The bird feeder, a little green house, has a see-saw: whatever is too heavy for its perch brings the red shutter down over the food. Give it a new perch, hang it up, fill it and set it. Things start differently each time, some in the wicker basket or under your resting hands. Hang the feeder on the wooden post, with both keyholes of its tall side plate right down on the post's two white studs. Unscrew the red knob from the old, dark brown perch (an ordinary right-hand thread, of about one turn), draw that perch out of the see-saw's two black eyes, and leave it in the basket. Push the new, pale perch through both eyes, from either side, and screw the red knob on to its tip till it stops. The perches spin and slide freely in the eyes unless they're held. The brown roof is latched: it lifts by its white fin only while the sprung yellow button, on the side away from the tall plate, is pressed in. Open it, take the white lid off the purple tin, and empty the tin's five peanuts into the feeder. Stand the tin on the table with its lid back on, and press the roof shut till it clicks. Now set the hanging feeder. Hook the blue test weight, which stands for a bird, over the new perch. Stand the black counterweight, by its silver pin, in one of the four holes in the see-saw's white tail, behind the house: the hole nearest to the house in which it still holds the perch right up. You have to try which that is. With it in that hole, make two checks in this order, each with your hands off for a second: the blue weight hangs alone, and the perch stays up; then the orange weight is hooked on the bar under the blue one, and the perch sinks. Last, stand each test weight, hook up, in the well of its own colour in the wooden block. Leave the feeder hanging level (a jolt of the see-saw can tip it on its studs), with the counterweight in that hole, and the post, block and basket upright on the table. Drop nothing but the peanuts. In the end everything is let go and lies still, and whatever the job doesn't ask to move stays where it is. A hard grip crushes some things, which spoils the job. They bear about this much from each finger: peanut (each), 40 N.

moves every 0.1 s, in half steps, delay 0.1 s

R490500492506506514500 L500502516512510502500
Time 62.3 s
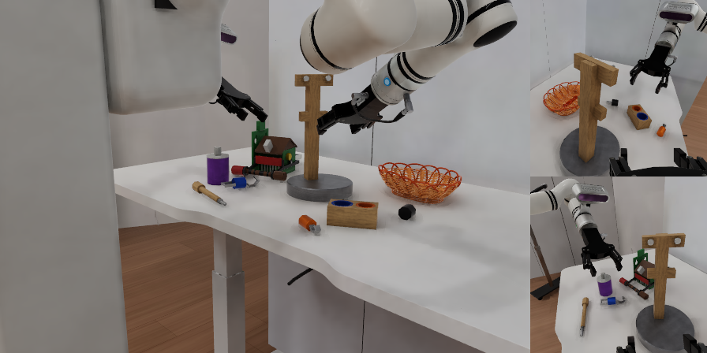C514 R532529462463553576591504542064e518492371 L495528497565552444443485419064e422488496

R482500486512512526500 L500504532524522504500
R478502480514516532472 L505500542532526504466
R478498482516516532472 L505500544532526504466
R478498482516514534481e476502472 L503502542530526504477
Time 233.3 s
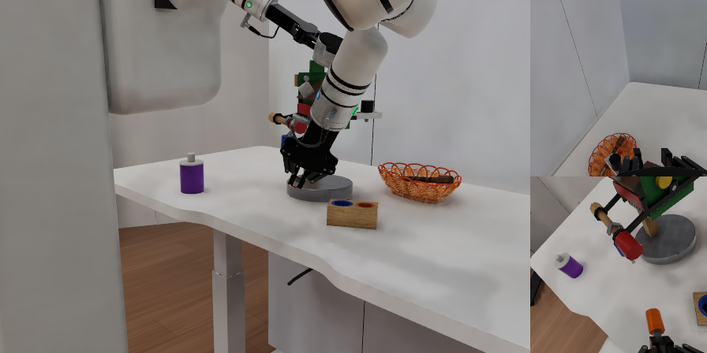C514 R512547443472581552590541484009e521482348 L531496484583550476463517409031e415446524

R484476518484522516491 L466494490500520474500
R492486510492512510491 L482490508500510482500
R490486512492512510491 L486478512504514478500e534420504
R486484512484522516491 L474482496508520472500
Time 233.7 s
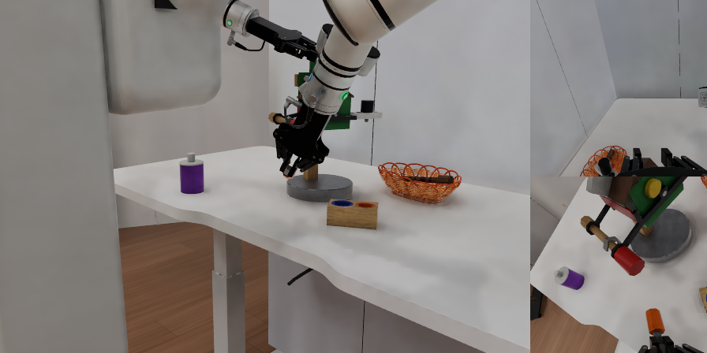C514 R509544445470582548582548468009e523485354 L525496484586537466456522413031e411436526

R480476520484522516491 L458494485508522472500
R482478518484520516491 L446506481504510478500
R482480518486520516491 L436522477502500486500e420564487
R490486512490514510491 L456518483498496494500e430556485
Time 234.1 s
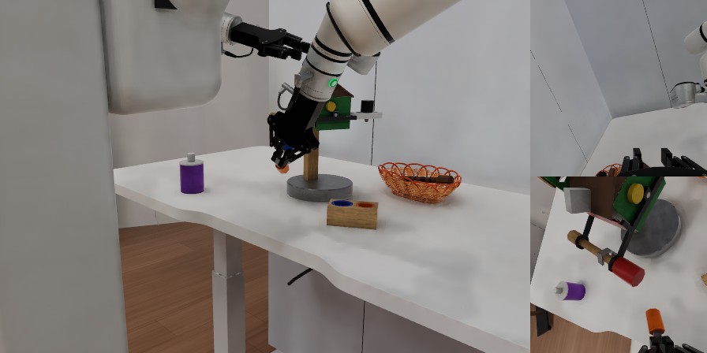C514 R505540448467584544568553449009e525487362 L515495480588524459453534419031e406437524

R490488512492512510491e514498524 L454528489500492498500
R490486514490516512491e516498528 L446526481502490496500
R488488512490514512491 L444530477498488498500
R488488512490514512491 L444528483498486498500e419548453
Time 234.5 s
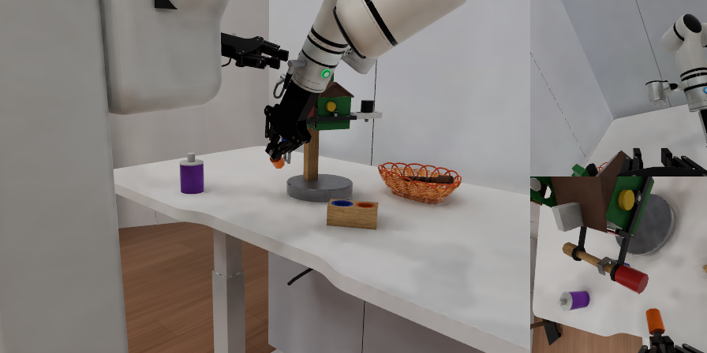C514 R503537451465584541558554439009e527487368 L506500476591523464458537417031e392447519

R486486514488516514492 L438528481500486498500e417542445
R486486514490514512492 L440530481500488498500
R484486518490514512492 L444534483500488498500
R482484520486518514492 L444536485502486496500
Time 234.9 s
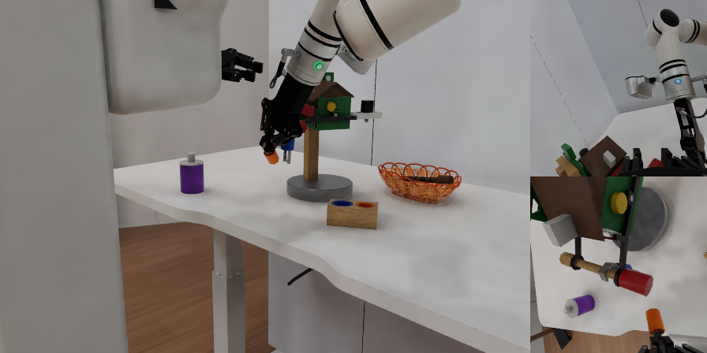C514 R500535453462584539546554429009e528488373 L495505473593521471465539415031e380453511

R484484518490514512492 L452534489500488498500
R482486520490514512492 L464542490500488496500e461540440
R480486522486518516491e516490532 L470554492502486494500e467554430
R484486520492514512492e520488522 L476548490500488496500
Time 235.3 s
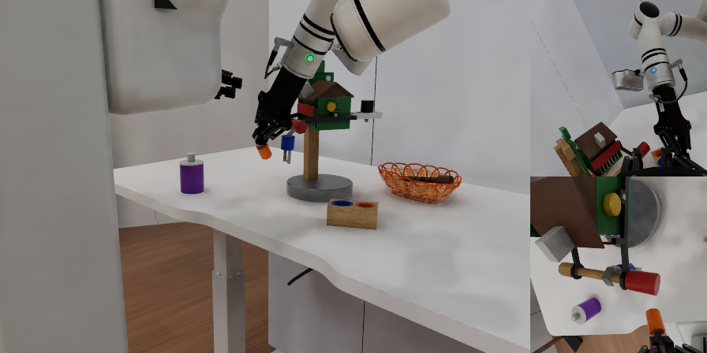C514 R497533457458583536531550419009e529488380 L487513471596519479473541413031e372459501

R484490520492512510491 L486544496500490496500
R480490522490514512492 L492548502502490496500
R478488522492512510492 L492552498502490496500e499546450
R486492516494508506492e514490516 L496530496500492496500e497534456
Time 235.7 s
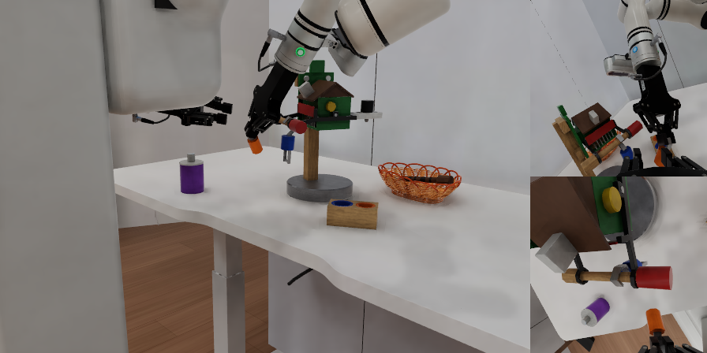C514 R492530461454582535517546413009e531486386 L483525471598517487481543412031e371468491

R488496516494508506492e518486514 L500526496500494498500
R488498516494508506491 L502522498500494496500
R486496516496506506491 L502522498500494496500
R488496514496504504491 L502516496
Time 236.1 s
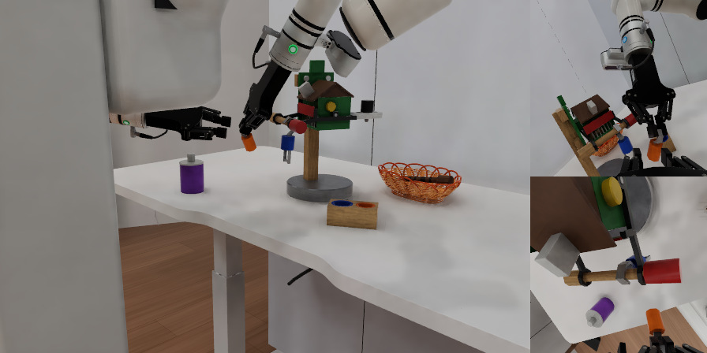C514 R490530464453581534511543410009e532485389 L483530471598516491485543411031e371473486

R492498512498504504491e512490508 L502514498500496498500
R494498510498504504491e516488504 L502512498e500512476
R494498508 L502510496502496500500e500512478
R494498508498504502491 L500512496
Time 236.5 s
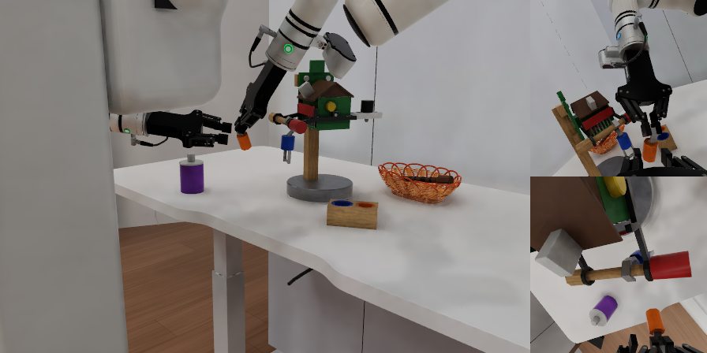C514 R488529466451581533507541409009e534483391 L483532470599514494488544411031e372476483

R494498508 L500512498500496500500
R494500508498502502491e512490504 L500510500
R496500504e512490502 L500504498
hold
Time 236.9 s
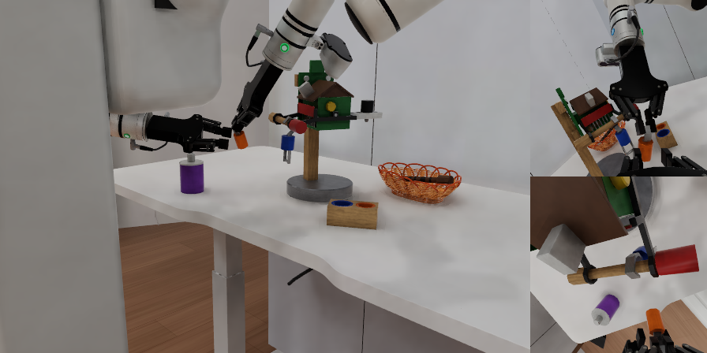C514 R487529467451581533505540409009e534483392 L483534470599515495489544411031e373478481

hold
hold
L508498502
L518498504502500502500
L524498504
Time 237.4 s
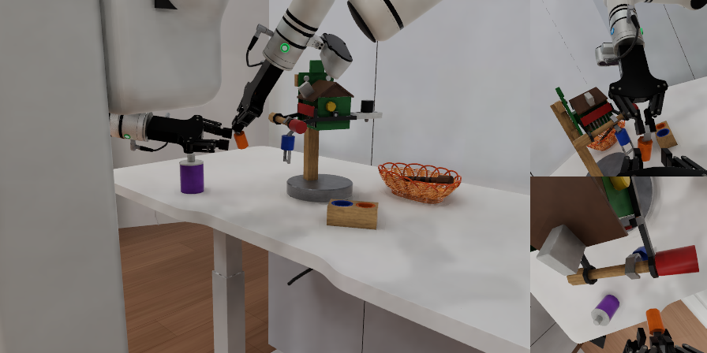C514 R487529467451581533505540409009e535482392 L485534470599515495489545411031e373478481

L524500502
L520502500
L516500500
L514500502
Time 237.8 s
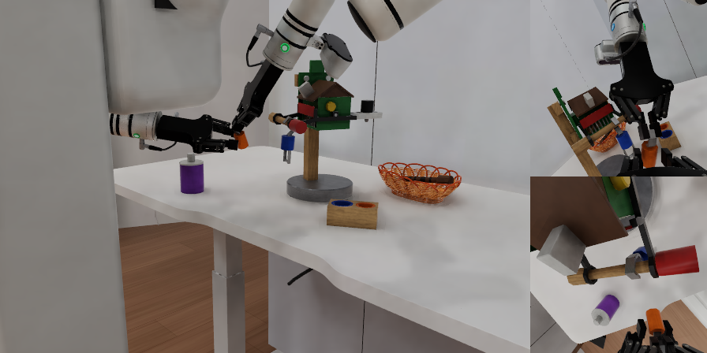C514 R487529467451581533505540409009e535482392 L488535470599516495489545411031e375479481

L514502502
L514500500
L512502500
L510500502
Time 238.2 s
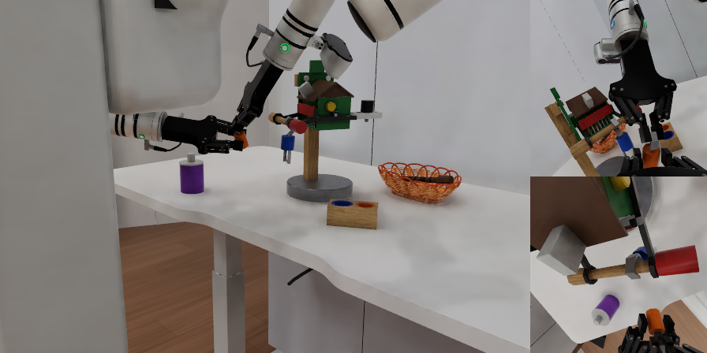C514 R487529467451581533505540409009e535482392 L491535470599516495489545411031e376480481

L506500502500500500469
L504500502500500500469
L502500502500500500480
L502500500500500500480
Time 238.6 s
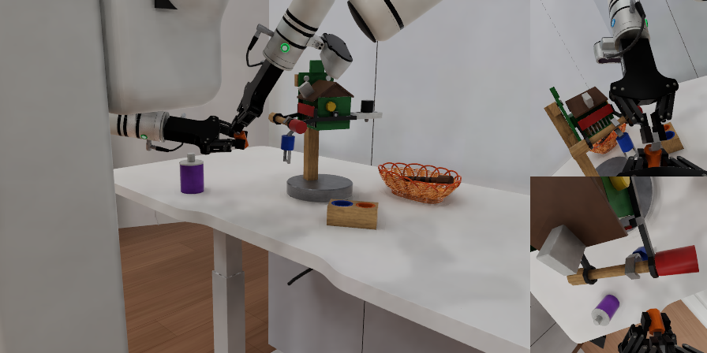C514 R487529467451581533504540409009e535482392 L491535470599516495489545411021e376481481

L502500500500500500480
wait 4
R500498500500500500516
R500498500500500500516
R500500500500500500513
hold
hold
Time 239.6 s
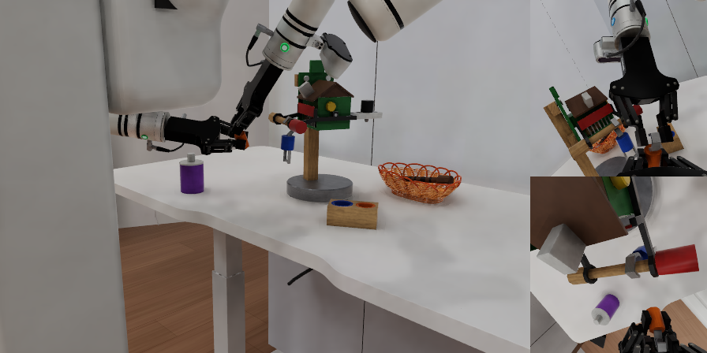C514 R487529467451580533505540409023e536482392 L491535470599516495489545411021e376481481

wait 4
R514476490
R530452482
R542462473508500498500
R546486465514500496500
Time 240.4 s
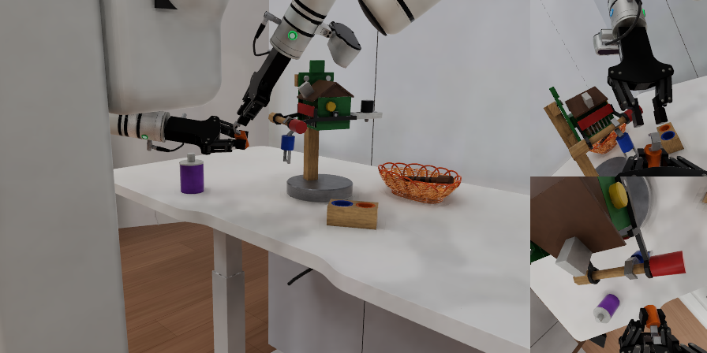C514 R492522464451580535505543410023e538480388 L491535470599516495489545411021e376481481

R550500461514504494500 L510508504490492504490
R550498463516504494500 L518518506478486508490
R550498463516502496500 L522522504472482512490
R550500463514504496500 L522524506472480512490
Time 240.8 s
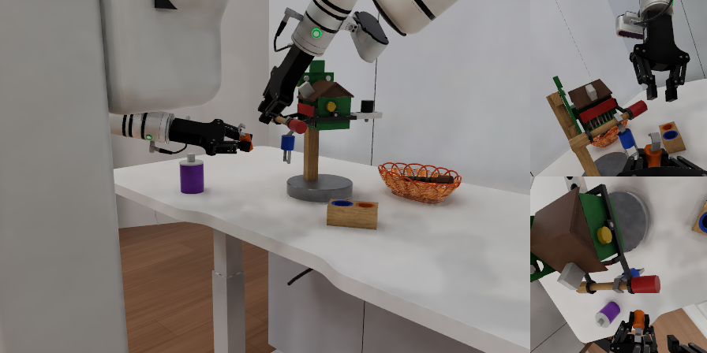C514 R502522457455578544507552415023e537481373 L494538472598521501494534406021e377483478

R550498463516504494500 L524524504472482510490
R548498463516502494500 L524528504472482512490
R550498463514504496500 L526530506476484510490
R548498463514504496500 L526534504478486508490
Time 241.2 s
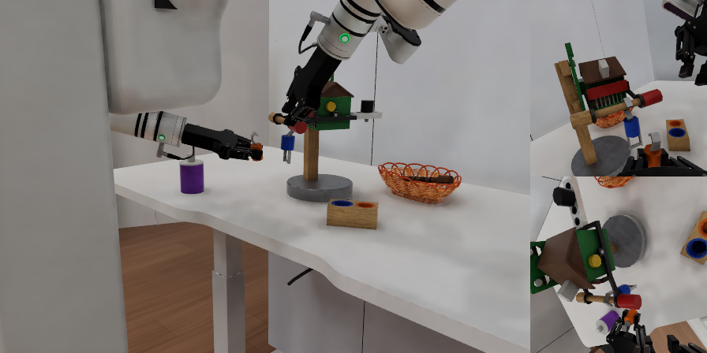C514 R512522450459574553509561422023e533480359 L500543473595528509504517401021e379486471

R550498463516504496500 L530540506480486508490
R548498463516504496500 L534540506480488508490
R550498463516504496500e473482446 L534542506482488506490
R548498463516504496500e475482454 L534540506482490506490
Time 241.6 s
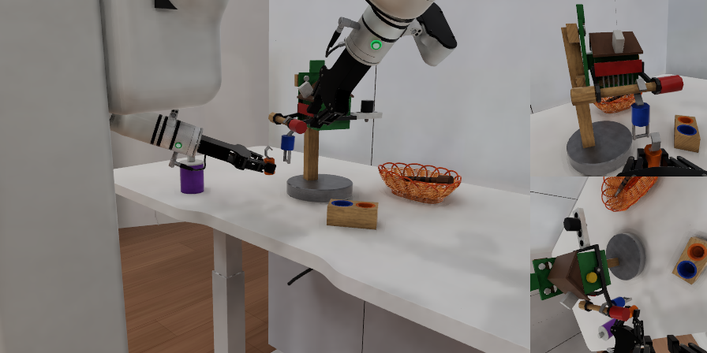C514 R522522442463569562512570430023e527478348 L506551475593535513512504401021e385490466

R550498463514504496500 L524522500488494504490
R548496463514504496500 L510504498
R548496463516502496500
R548498461516502496500 L498504498
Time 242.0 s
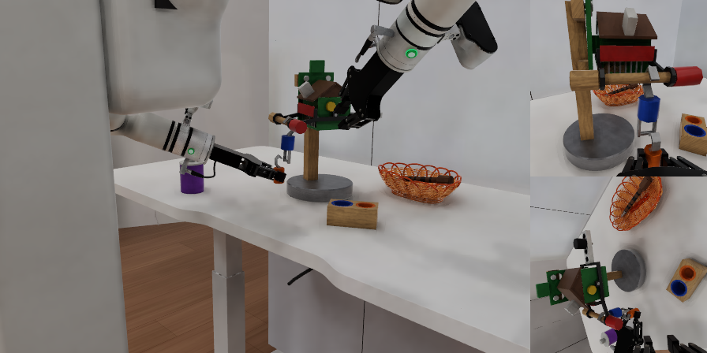C514 R532521435466563570515577438023e523476341 L509553475592537514515500401021e388492465

R528498478508504500500 L498504498
R524496482506502500500
R526496480510500498500
R532498478510502496500
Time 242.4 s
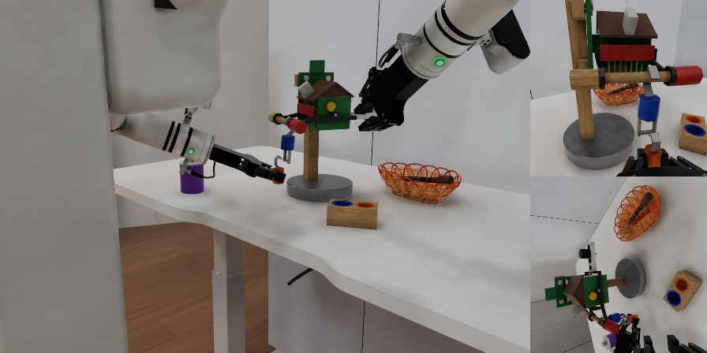C514 R538521431468559574516580443023e521475340 L508554475592537514515500401021e388492465

R514498486506502500500
R512496490504502500500
R514498490506500498500
R516498488
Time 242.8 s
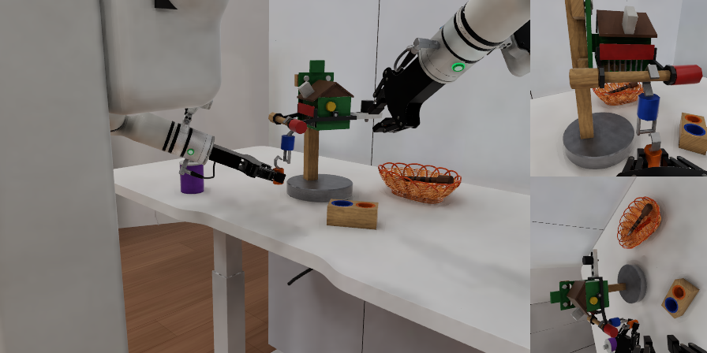C514 R542521428470556577517583447023e521475339 L508554475592538514515500401021e388492465

R512498490504500500500
R510496494
R508498496504500500500
R508498496
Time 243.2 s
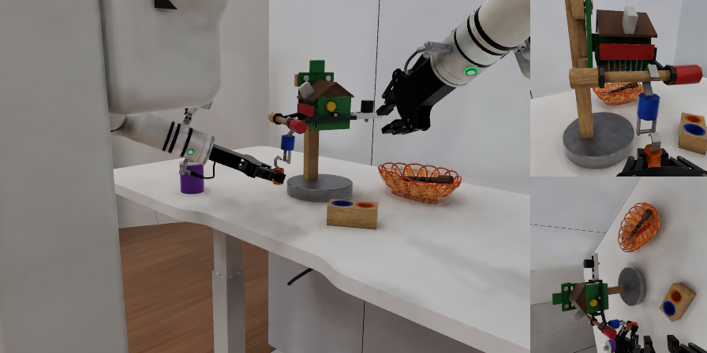C514 R544521426470554578517584448023e521475339 L508554475592538514515500401021e388492465

R508498494504500498500
R508496496
R504498498
hold
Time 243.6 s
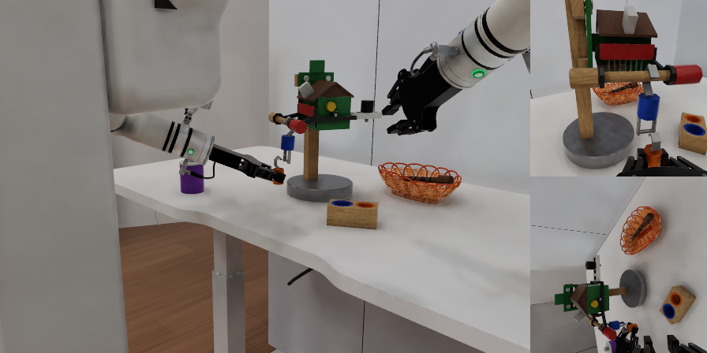C514 R546521425471553579518585450023e521475339 L508554475592538514515499401021e388492464

hold
hold
L500498504502498498490
L498498506502494498490
L504496504
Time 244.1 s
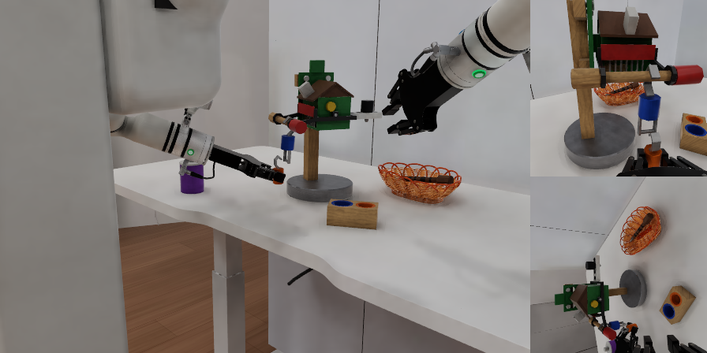C514 R546521425471553579518585450023e521475339 L508554476592537516517500401021e389492464

L512496506
L516496506
L516496504
L514498504
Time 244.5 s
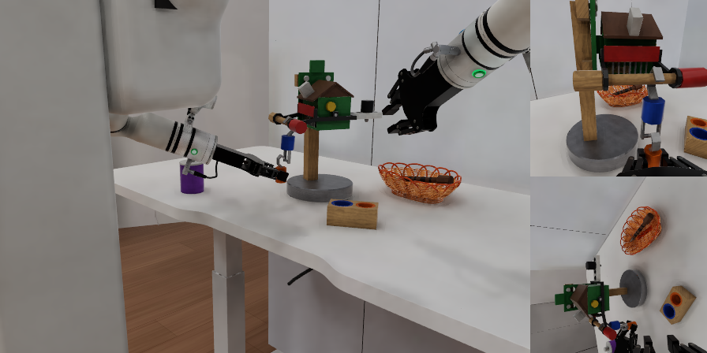C514 R546521425470553579518585450023e521475339 L510553476592537517518500402021e390493462

L512498504
L510502504
L510504504
L508502504
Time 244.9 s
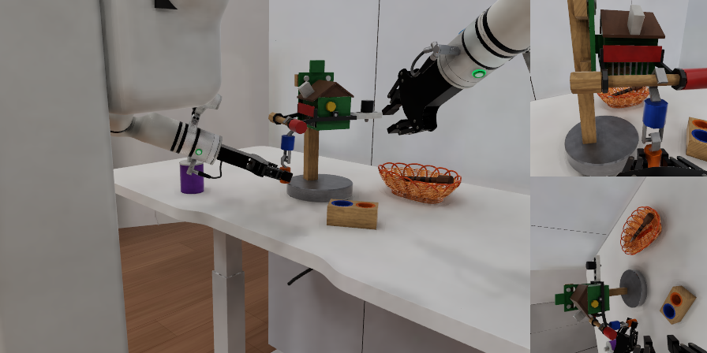C514 R546521425470553579518585450023e521475339 L512554477591537516518500402021e391494463

L506498502
L504498502e502500512
Le502500512
hold
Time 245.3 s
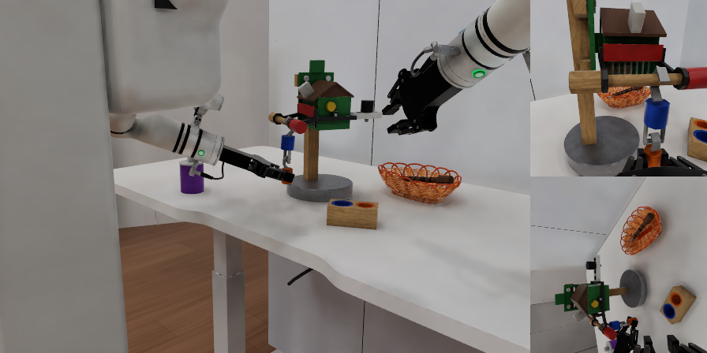C514 R546521425470553579518585450023e521475339 L513554477592537517518499402021e392494464

hold
hold
hold
hold
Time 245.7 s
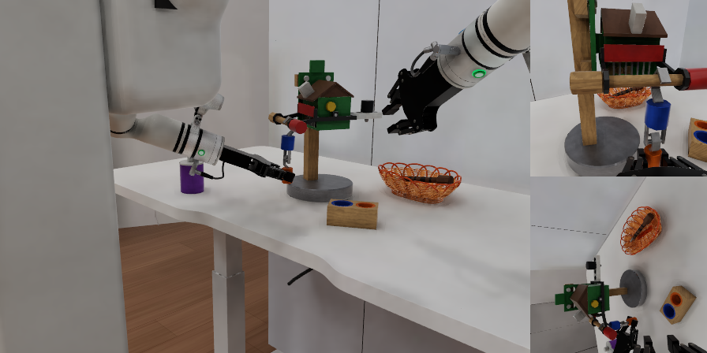C514 R546521425470553579518585450023e521475339 L513554477592537517518500402021e392494464

hold
hold
L500504500
L498510500
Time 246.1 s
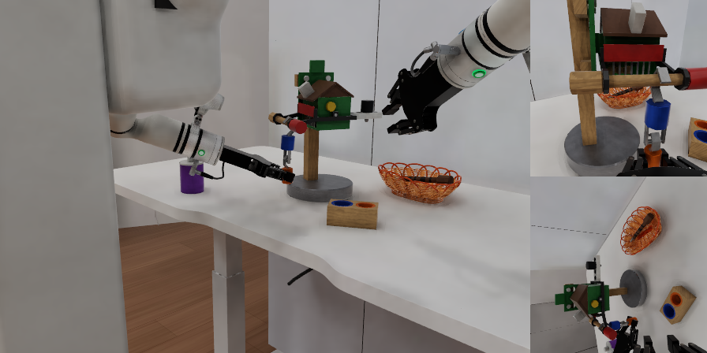C514 R546521425470553579518585450023e521475339 L513554477592536516518500402021e393494465

L500522500
L506524502
L508522502
L508508500
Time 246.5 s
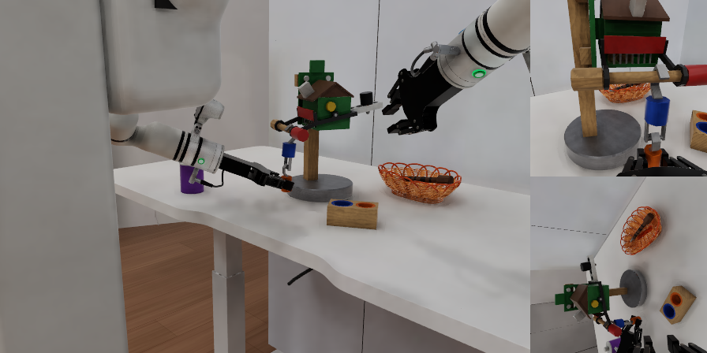C514 R546521425470553579518585450023e521475339 L513559478591537517518500402021e395495467

L506508500
L508508500
L508510500
L508508500e516502516
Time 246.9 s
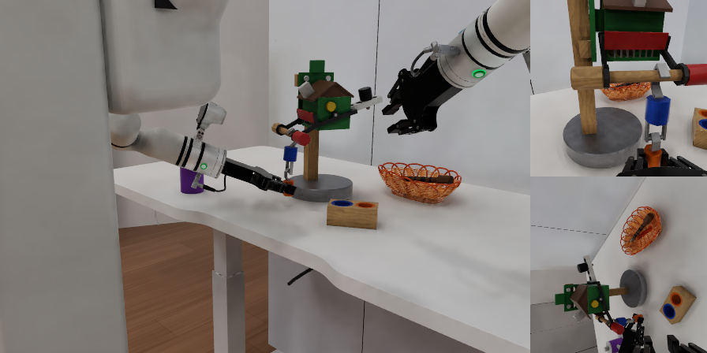C514 R546521425470553579518585450023e521475339 L514561478592537517518500402021e398495468

L506508500e516502518
L506508504
L504508504
L504504500
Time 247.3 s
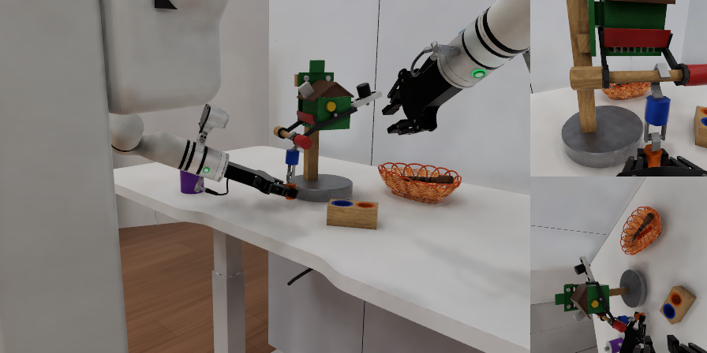C514 R546521425470553579518585450023e521475339 L515563479591537516518501402021e400496471

L504498498
hold
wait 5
L500500500500500498514
L500500500500500498512
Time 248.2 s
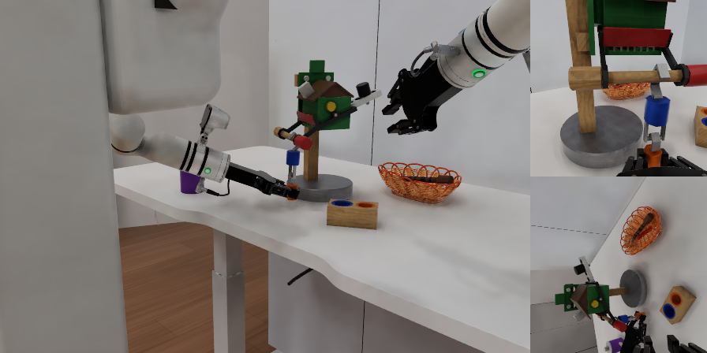C514 R546521425470553579518585450023e521475339 L515562478592536517518500402021e401496471

L500502500500500500510
hold
hold
hold
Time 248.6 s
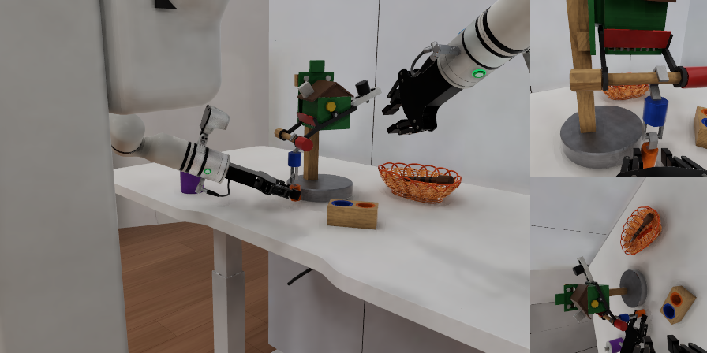C514 R546521425470553579518585450023e521475339 L515563478592536516518500402031e401496471

hold
hold
hold
L490496498
L482492496
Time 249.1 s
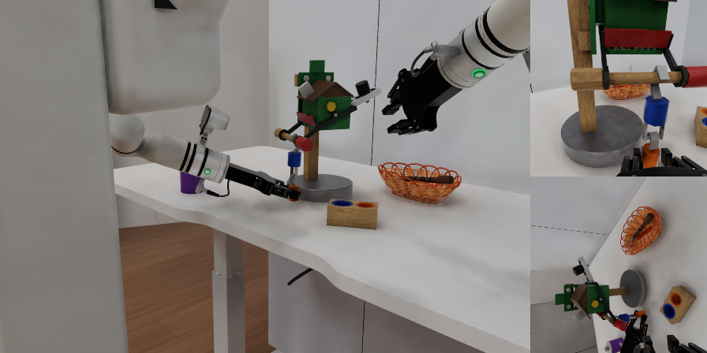C514 R546521425470553579518585450023e521475339 L515562478592536516518499402031e400496471

L476494498
L478498498
L484498498
L486498498
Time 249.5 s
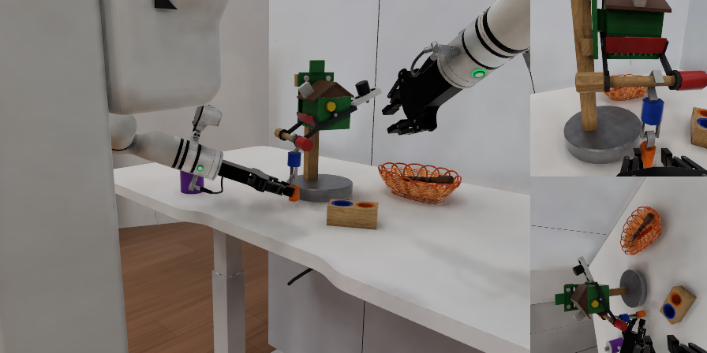C514 R546521425470553579518585450023e521475339 L512561477592536517518499402031e397495470

L486498498
L486500498
L488498498
L490498500
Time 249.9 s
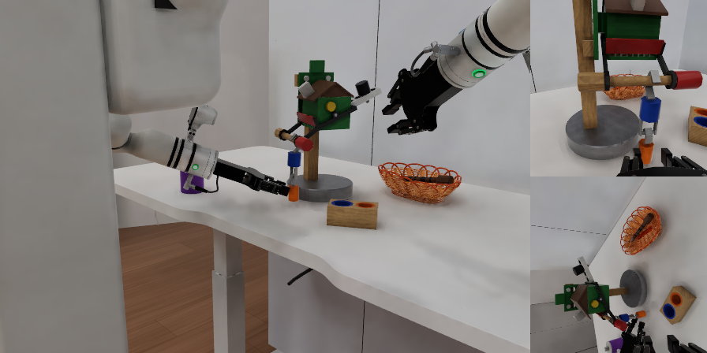C514 R546521425470553579518585450023e521475339 L510560477592536517518499402031e395494470

L494502500e498498510
L496502500
hold
hold
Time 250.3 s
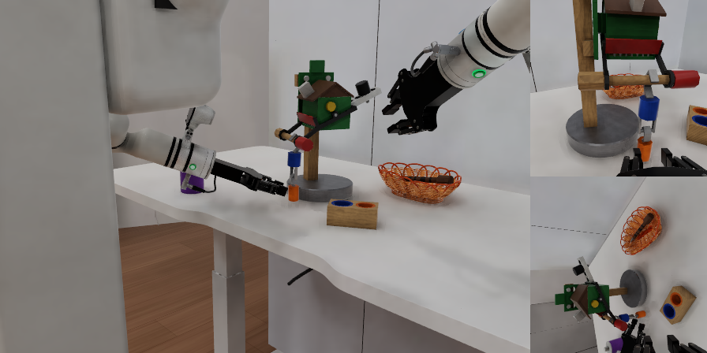C514 R546521425470553579518585450023e521475339 L509560477592536516518499402031e394494471

hold
hold
hold
hold
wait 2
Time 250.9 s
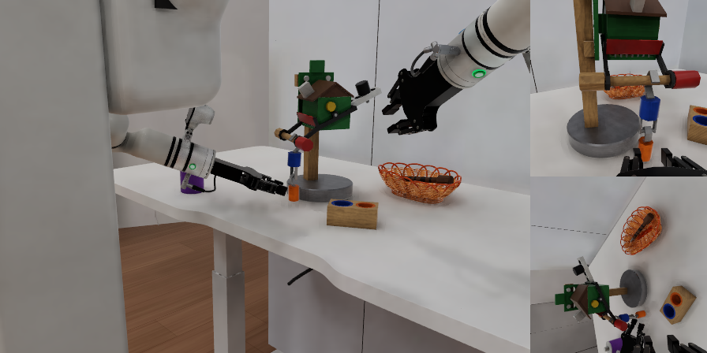C514 R546521425470553579518585450023e521475339 L509560477592536517518500402031e394494471

hold
hold
hold
hold
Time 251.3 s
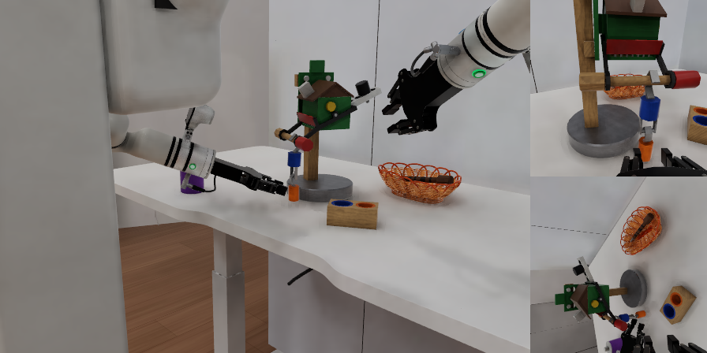C514 R546521425470553579518585450024e521475339 L509560477592536517518500402031e394494471

hold
hold
hold
L514496504502504500500
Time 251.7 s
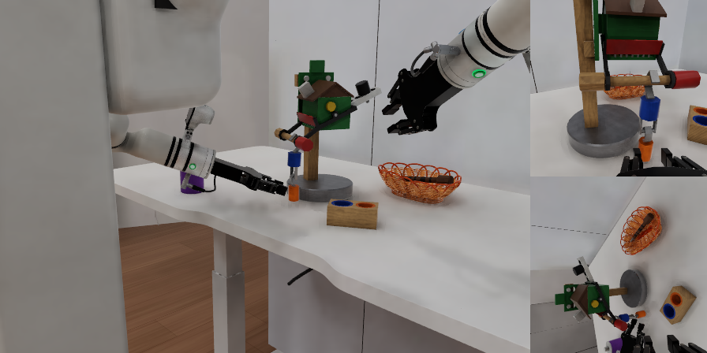C514 R546521425470553579518585450024e521475339 L509560477592536517518500402031e394494471

L524494508504506500500
L522492508504506498500
L516500504
L516506504
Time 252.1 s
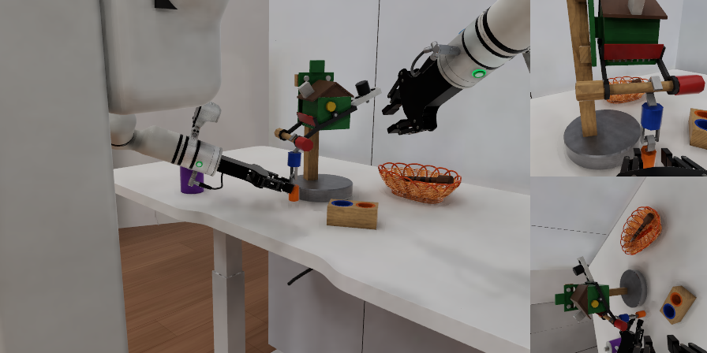C514 R546521425470553579518585450024e521475339 L512559478592536514514502401031e396494474

L516506502
L516502502
L512502502
L512502502
